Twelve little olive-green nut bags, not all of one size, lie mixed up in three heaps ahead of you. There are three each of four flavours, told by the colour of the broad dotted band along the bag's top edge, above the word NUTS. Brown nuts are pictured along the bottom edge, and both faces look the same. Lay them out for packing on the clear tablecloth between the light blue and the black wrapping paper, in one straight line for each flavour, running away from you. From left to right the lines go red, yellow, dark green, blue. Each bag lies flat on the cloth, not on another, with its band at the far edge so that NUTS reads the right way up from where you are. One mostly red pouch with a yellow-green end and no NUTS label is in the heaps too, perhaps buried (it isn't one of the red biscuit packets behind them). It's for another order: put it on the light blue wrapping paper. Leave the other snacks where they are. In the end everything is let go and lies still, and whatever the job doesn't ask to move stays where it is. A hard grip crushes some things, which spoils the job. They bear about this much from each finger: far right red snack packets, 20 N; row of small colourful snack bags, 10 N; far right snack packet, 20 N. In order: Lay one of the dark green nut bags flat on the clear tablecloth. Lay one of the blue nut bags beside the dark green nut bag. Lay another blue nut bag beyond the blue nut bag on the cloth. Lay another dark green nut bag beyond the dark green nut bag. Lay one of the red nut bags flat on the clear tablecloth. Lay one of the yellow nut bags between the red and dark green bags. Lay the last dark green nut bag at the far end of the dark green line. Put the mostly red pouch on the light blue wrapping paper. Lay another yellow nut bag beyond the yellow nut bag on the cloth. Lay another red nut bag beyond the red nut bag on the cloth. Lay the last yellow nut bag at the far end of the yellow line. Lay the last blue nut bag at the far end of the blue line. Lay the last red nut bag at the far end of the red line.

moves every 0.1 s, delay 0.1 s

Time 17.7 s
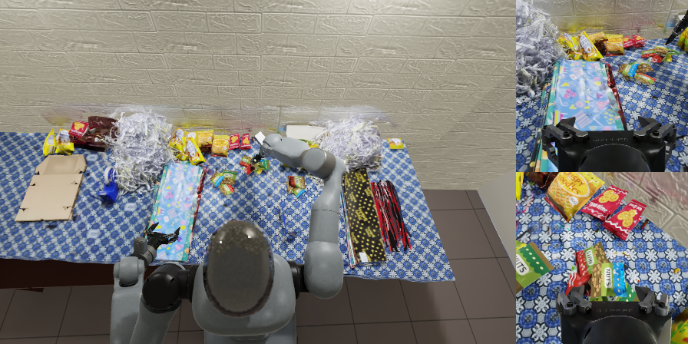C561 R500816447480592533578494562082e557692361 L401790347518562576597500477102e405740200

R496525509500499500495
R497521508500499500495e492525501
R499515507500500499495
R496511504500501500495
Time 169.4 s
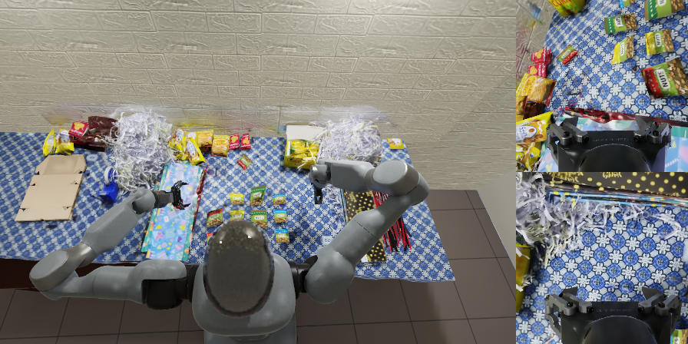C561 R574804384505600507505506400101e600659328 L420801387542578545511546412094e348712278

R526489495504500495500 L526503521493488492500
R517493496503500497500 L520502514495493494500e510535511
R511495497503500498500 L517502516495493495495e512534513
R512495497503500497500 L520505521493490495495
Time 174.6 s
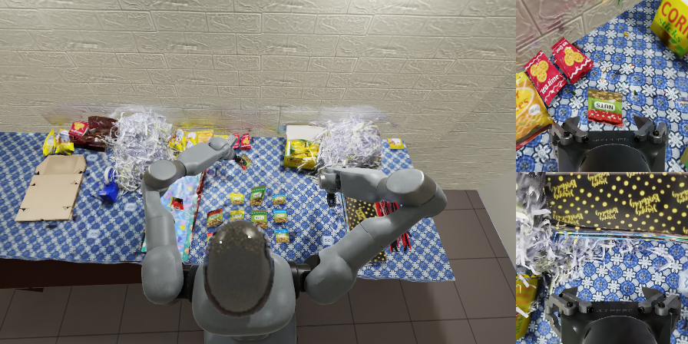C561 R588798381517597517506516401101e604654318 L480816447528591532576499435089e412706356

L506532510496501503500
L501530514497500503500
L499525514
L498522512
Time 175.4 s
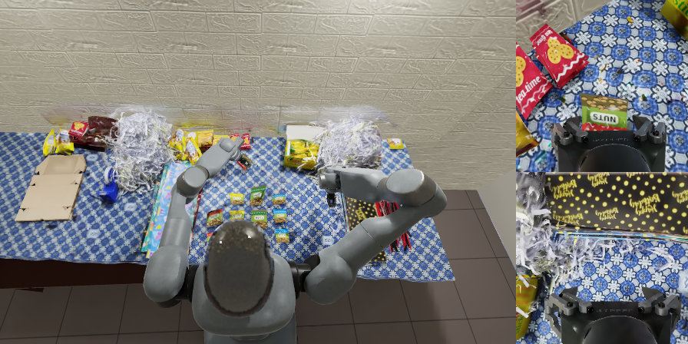C561 R588798381517597517506516401101e604654318 L485833452526593527575498434085e433721357

L497502501500500500492
L500502499500500500492
L498502499500500501492
L498502499500500501492
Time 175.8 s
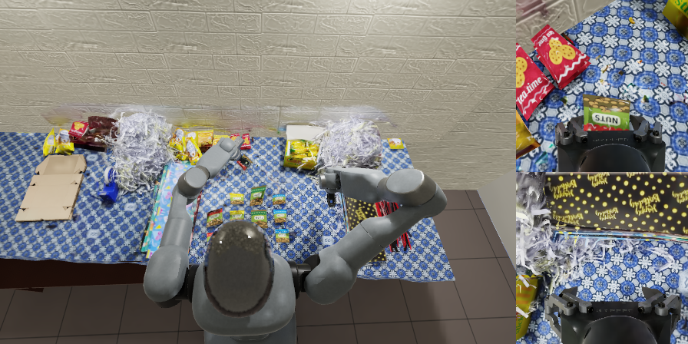C561 R588798381517597517506516401101e604654318 L485833453526593527575498434077e434721357

L498501499500500500492
L498501499500500500492
L499501499500500500495
L500501500500500500506
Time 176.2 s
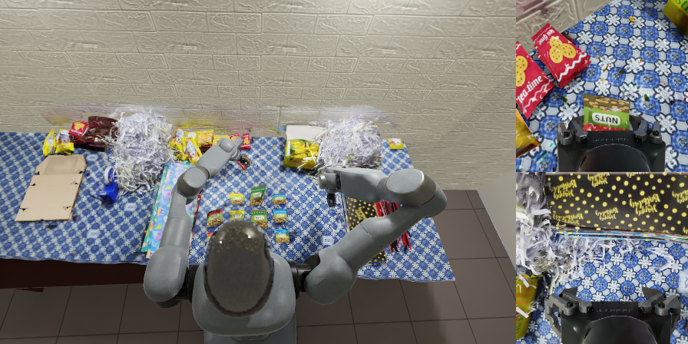C561 R588798381517597517506516401101e604654318 L485833453526593527575499434074e433721357

L498493498
L496486496
L499474497
L506466498
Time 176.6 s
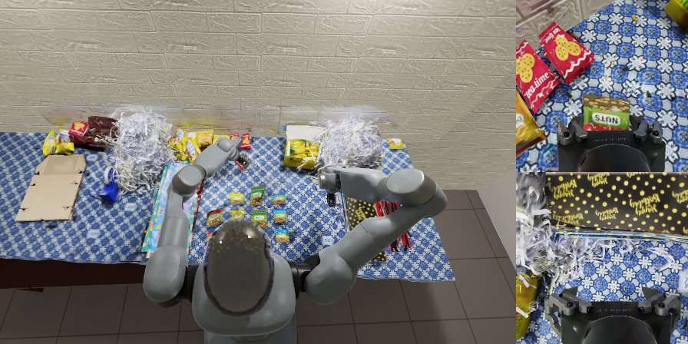C561 R588798381517597517506516401101e604654318 L482830452524593527576499435074e429717358

L508462499
L505463499e490469502
L505478499e497480501
L502492500
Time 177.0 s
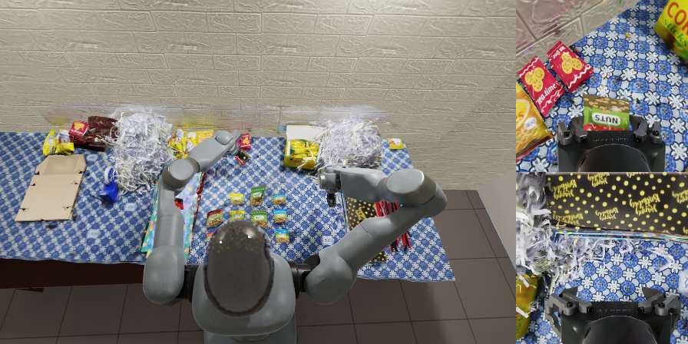C561 R588798381517597517506516401101e604654318 L483817452525593527576498435074e424708359

L501501498
hold
hold
hold
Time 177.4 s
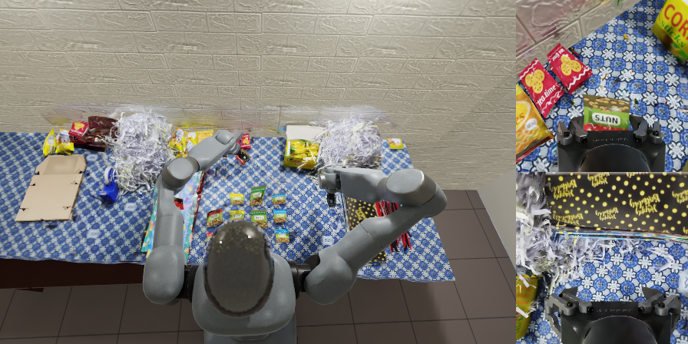C561 R588798381517597517506516401101e604654318 L483816452525593527575498434074e423705359

hold
L497498496502505501500
L494496492504510501500
L492497487506514502500
L493498483507516503500
L494500479507518503500
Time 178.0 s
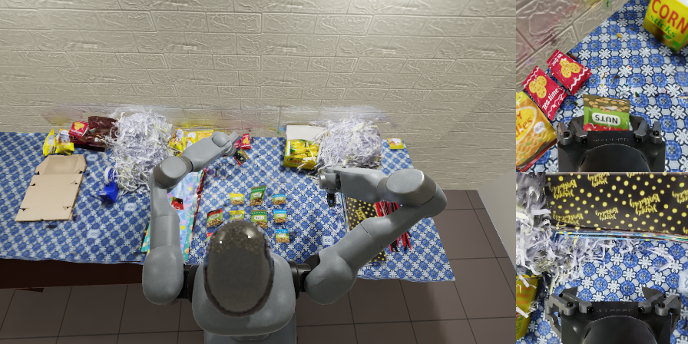C561 R588798381517597517506516401101e604654318 L480815449527591531565506424074e417701358

L493501478507518503500
L491502477506517503500
L491502476506517503500
L490502477506517504500
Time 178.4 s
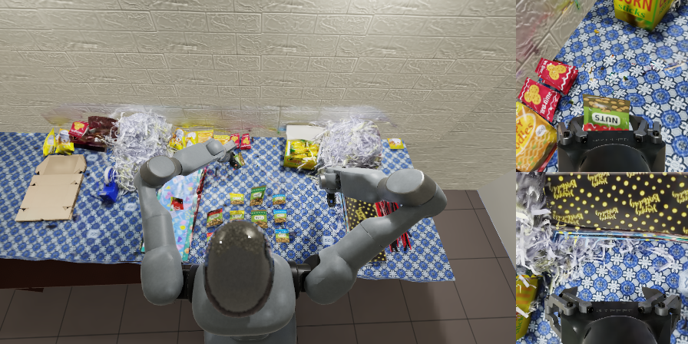C561 R588798381517597517506516401101e604654318 L476815442532589534544518412074e408695356

L489503476506517505500
L490503477507517505500
L490503478506517506500
L489503477505517506500
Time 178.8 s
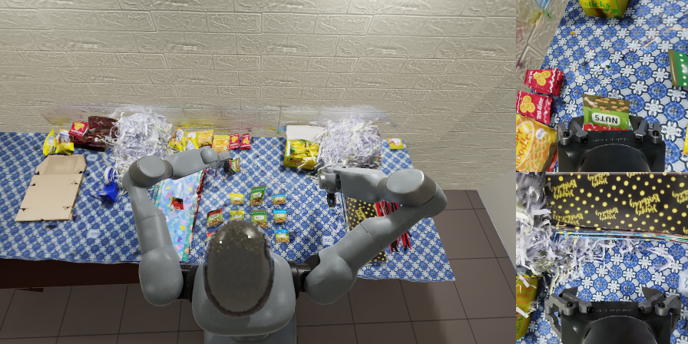C561 R588798381517597517506516401101e604654318 L471816433534587535520530407074e402690353

L490501479505517506500e488491493
L487502479505517507500
L490502478504517507500
L489501479503517507500
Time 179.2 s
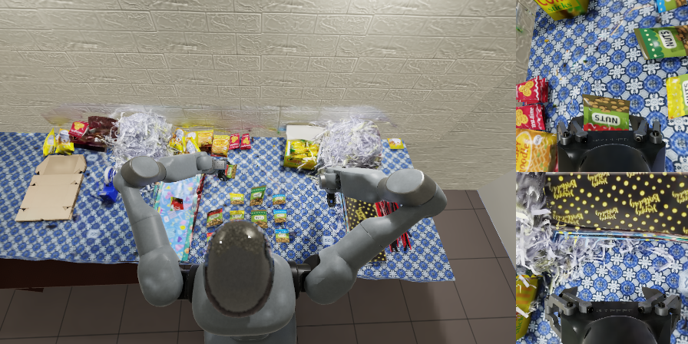C561 R588798381517597517506516401101e604654318 L465816425534588533493538408074e398685351

L488502480503517508500
L487502480502517509500
L489502479501517508500e497491496
L489501479500517508500e497492496
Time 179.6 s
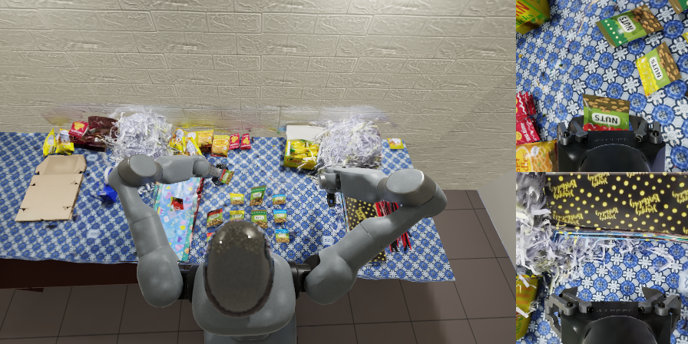C561 R588798381517597517506516401101e604654318 L460817417531590529466539415074e398680349

L488502479500516508500
L489501480499516509500
L488502479498517509500
L488501481498517509500
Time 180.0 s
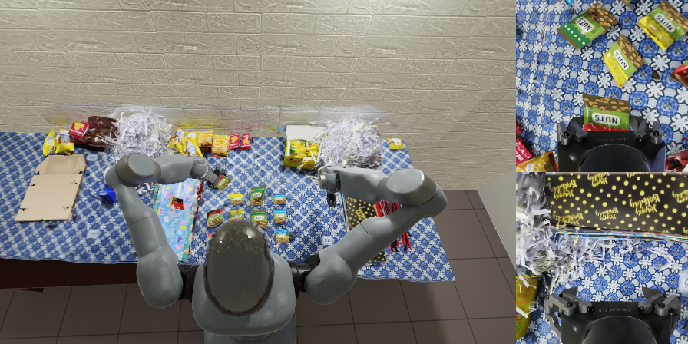C561 R588798381517597517506516401101e604654318 L454818409526594522442534426074e399676349

L487502481497516509500
L489503482496517508500e504497501
L489504484496517508500e504499502
L491505488496516507500
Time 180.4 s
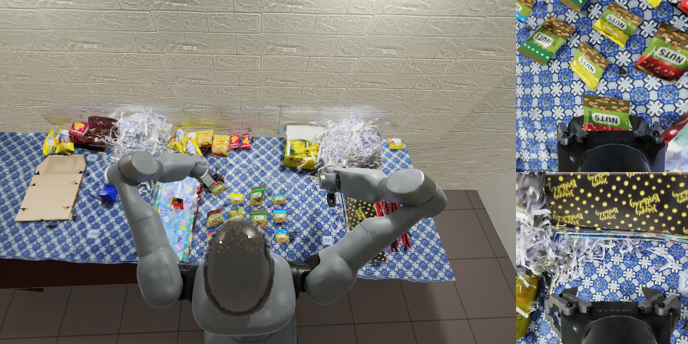C561 R588798381517597517506516401101e604654318 L448819401519598512422522441074e402673349

L493507489495517507500
L492509491494516507500
L493510493494516507500
L494511496494516507500
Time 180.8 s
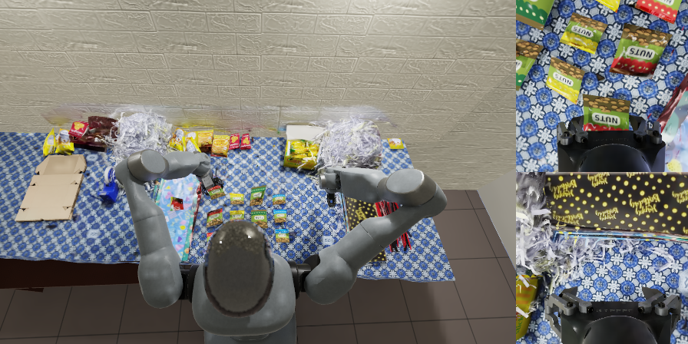C561 R588798381517597517506516401101e604654318 L446822396511599500408510461074e407675351

L494511498493516507500e509521509
L496510500493516506500e505525508
L500509502493514504500
L501510503496509502500
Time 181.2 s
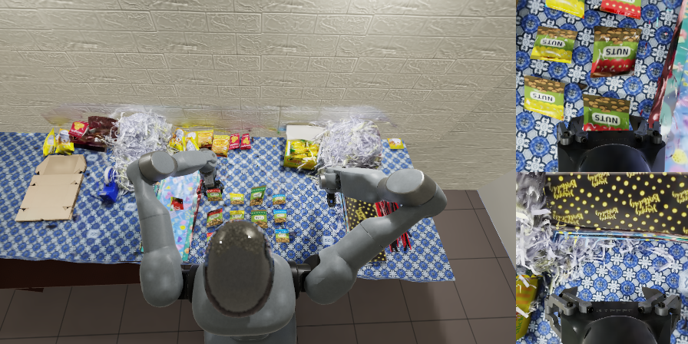C561 R588798381517597517506516401101e604654318 L443826393500599488401498483074e411682355

L500510504499504501500
L499509502499502501500e492516501
L501505502e490514499
L503504502
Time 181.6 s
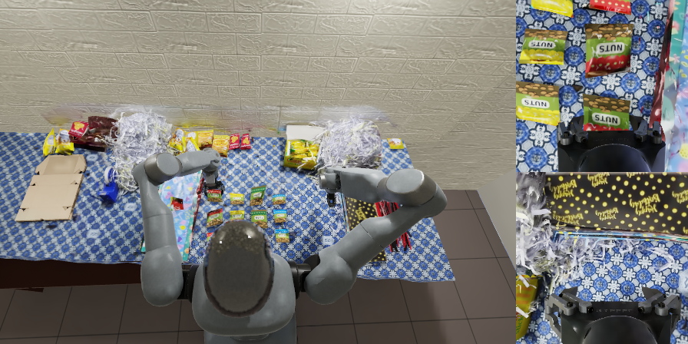C561 R588798381517597517506516401101e604654318 L442830394497599485401496490074e413687356

L502504502
L500506501
L501506501e493510499
L501506502e492510499
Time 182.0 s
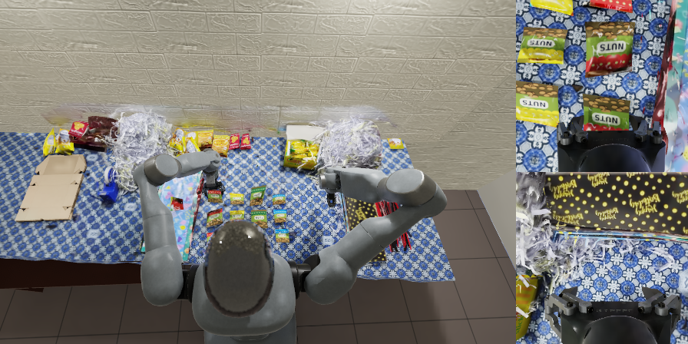C561 R588798381517597517506516401101e604654318 L442831394497599485401496490074e412690356

L502504501501500499514
L501501502501500500512
L502500501500500500509
L502499502
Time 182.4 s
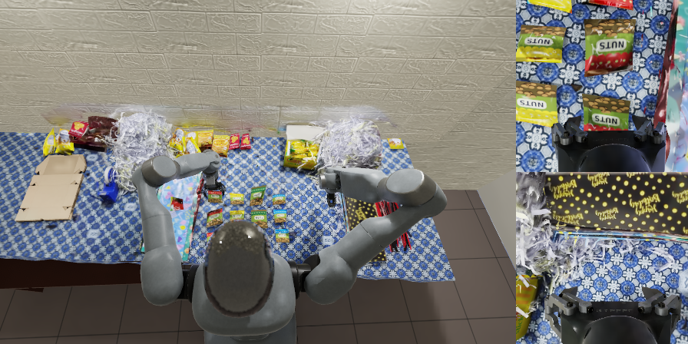C561 R588798381517597517506516401101e604654318 L442833394497599485401496490085e410692356

L501499502
hold
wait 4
L500496500
L500492501
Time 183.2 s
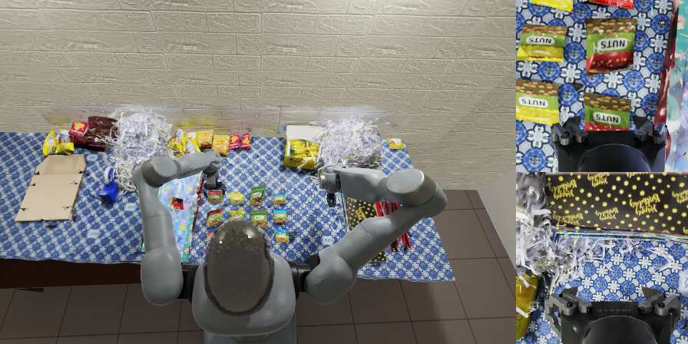C561 R588798381517597517506516401101e604654318 L443832394497599485401496490086e410692356

L501484503
L501480504
L496472499e481485491
L490466492e473480487
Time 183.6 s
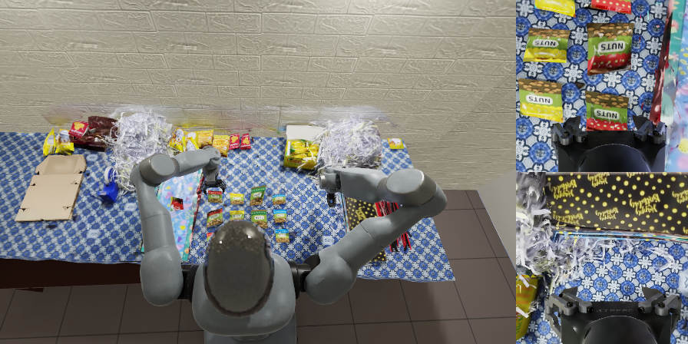C561 R588798381517597517506516401101e604654318 L442826395497599485401496490086e408688355

L479465483503495501500
L472466476504492503500
L468477470503491503516
L472487472503491503516e465486474
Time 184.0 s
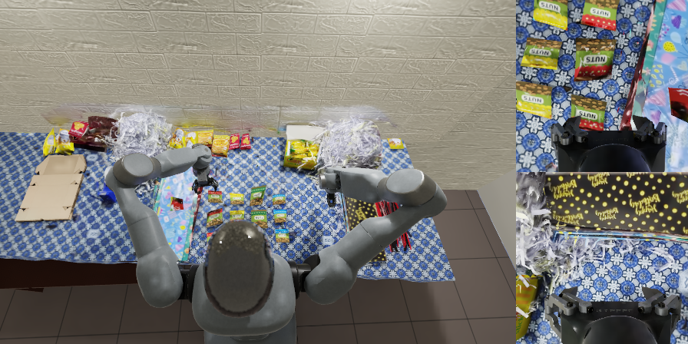C561 R588798381517597517506516401101e604654318 L433812390496599490402494481088e395678347

L472491473504491503511e466491474
L486494483502495501500
L485493483502496502500
L477491481504493503500
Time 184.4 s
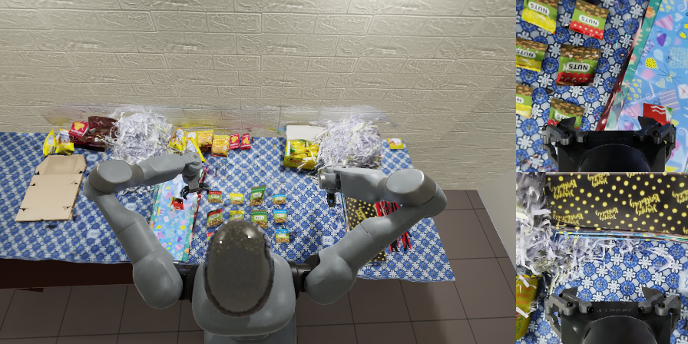C561 R588798381517597517506516401101e604654318 L424809382493600494405492471101e384673338

L470490476504491503500
L483494483502495501500e479499479
L484494483502495501500e478502477
L479491482504492502500
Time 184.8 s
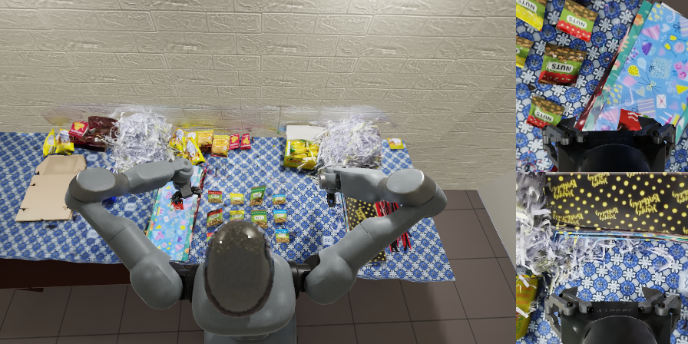C561 R588798381517597517506516401101e604654318 L414806376491600498408491461101e375671329

L473490477505491502500
L484494484503495501500
L485494483503494501500
L477491482505491502500
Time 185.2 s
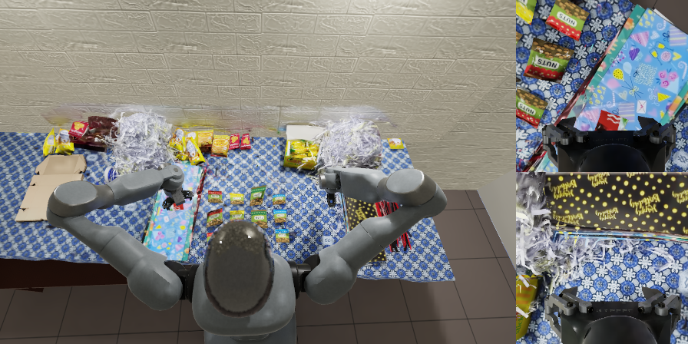C561 R588798381517597517506516401101e604654318 L405802370488599503413491451101e365671318

L478493480504491501500e475512461
L483494483505491501500e478515463
L486494486506490501500
L489495487505492501500
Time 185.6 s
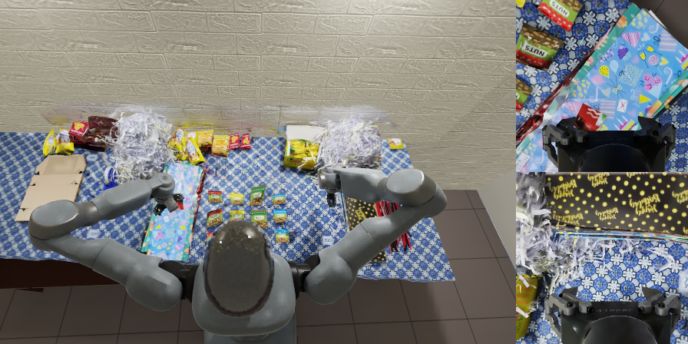C561 R588798381517597517506516401101e604654318 L396799364485598509421493439101e356675304

L491496489504493501500
L492497491505492501500
L493498492504493500500e490517477
L496498493503495500500
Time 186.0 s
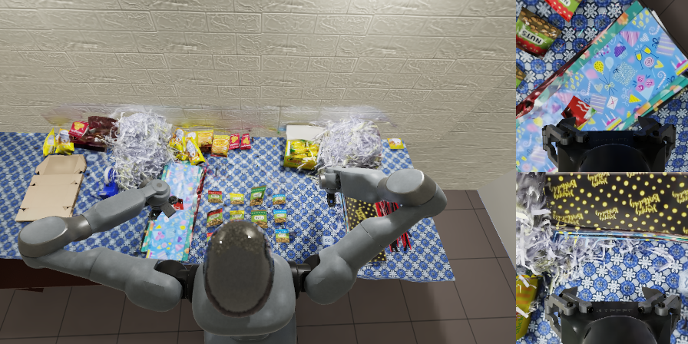C561 R588798381517597517506516401101e604654318 L392798360482597514429497430101e352680294

L498499497502497500500
L499499497502497500500
L496499496502496500500
L497499495502496500500
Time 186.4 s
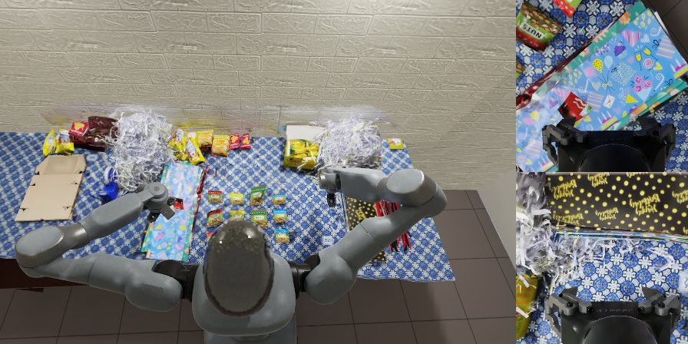C561 R588798381517597517506516401101e604654318 L390797359481597516433499426101e349684289

L497499496503496500500
L497499496503496500500
L499500497
Le500498500
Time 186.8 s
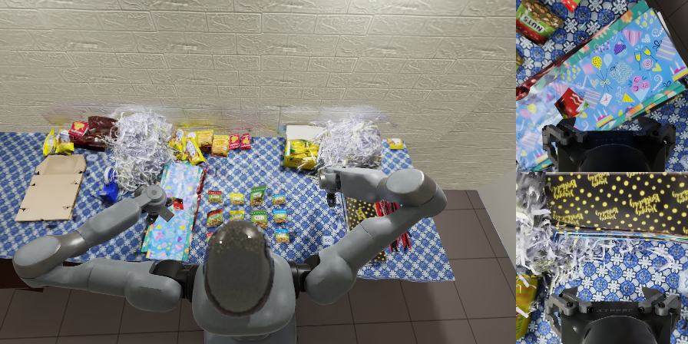C561 R588798381517597517506516401101e604654318 L389797358480596518437502423101e348689284

hold
hold
hold
hold
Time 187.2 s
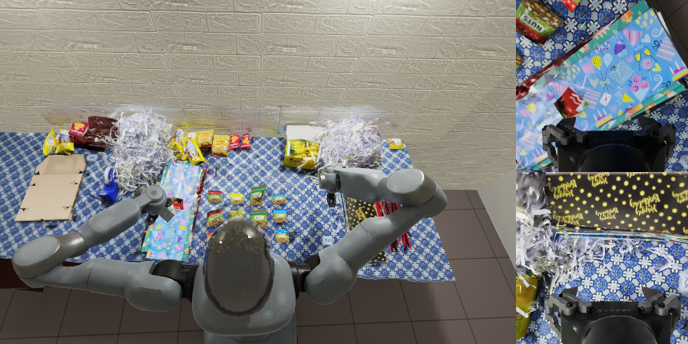C561 R588798381517597517506516401101e604654318 L389796358480596519437502422101e348688284

hold
hold
hold
hold
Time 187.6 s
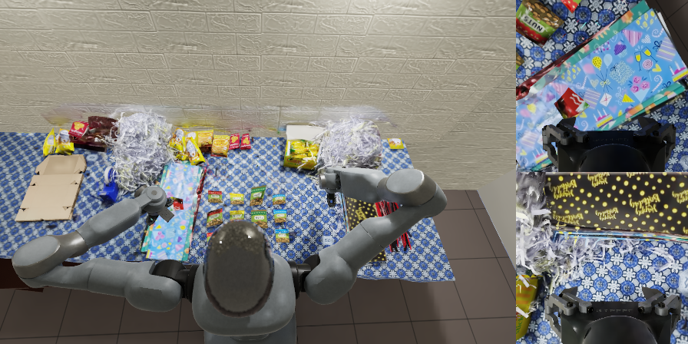C561 R588798381517597517506516401101e604654318 L389797358480596519437502422101e348688283

hold
hold
hold
hold
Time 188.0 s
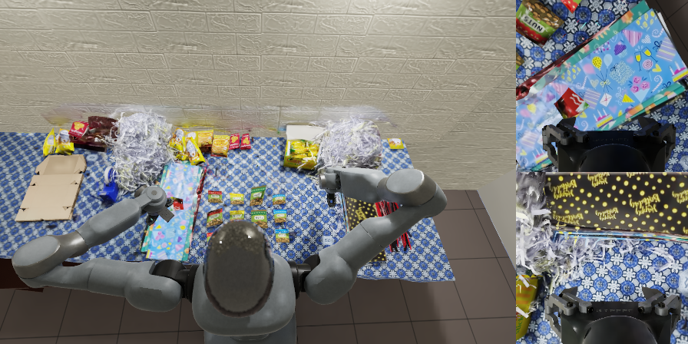C561 R588798381517597517506516401101e604654318 L389797358480596519437502422101e348688283

hold
hold
hold
hold
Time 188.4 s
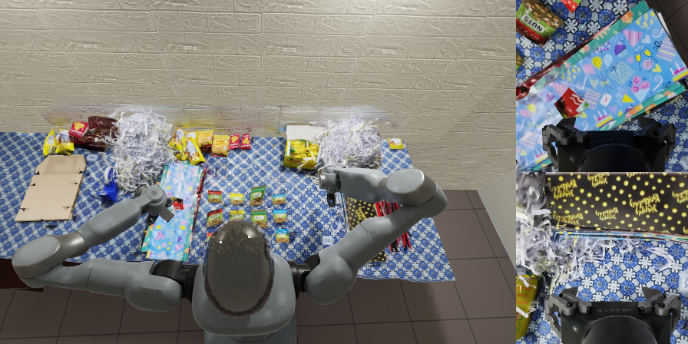C561 R588798381517597517506516401101e604654318 L389797358480596519437502422101e348688283

done
